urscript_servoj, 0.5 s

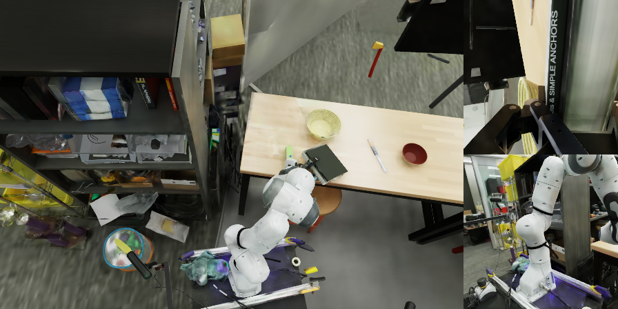R joints -69 25 27 -131 -153 125 70, 447 -503 57, 40 -87 -28, -10 26 -96, 50. Camera -170 107 1564, 44 -9 -89, -17 -98 1
servoj([-1.2092, 0.4417, 0.4714, -2.2827, -2.6646, 2.1827, 1.2161])
rq_move(109)

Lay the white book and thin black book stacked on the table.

servoj([-1.2163, 0.4047, 0.4672, -2.2609, -2.6156, 2.3322, 1.1792])
rq_move(0)
